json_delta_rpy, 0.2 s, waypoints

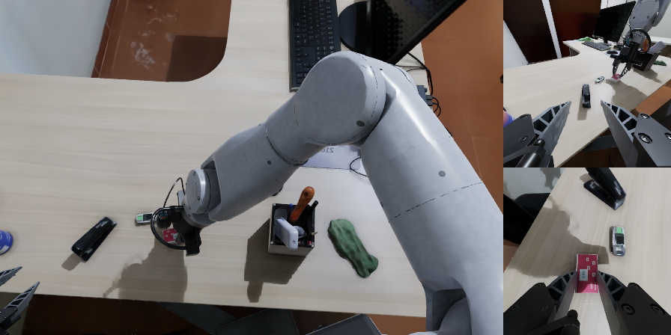R 334 116 22, 5 46 -88, 99 -11 0, 26. L 312 398 126, 54 -69 -48, -79 -61 0, 49. Camera 104 10 836, 38 -13 -92, -32 -95 0

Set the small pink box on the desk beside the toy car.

{"right": {"position": {"x": 0.0, "y": -0.8, "z": -4.2}, "grip": 0.65}, "left": {"position": {"x": -0.1, "y": -0.1, "z": 0.0}, "rotation": {"roll": 0.0, "pitch": -0.1, "yaw": 0.0}}}
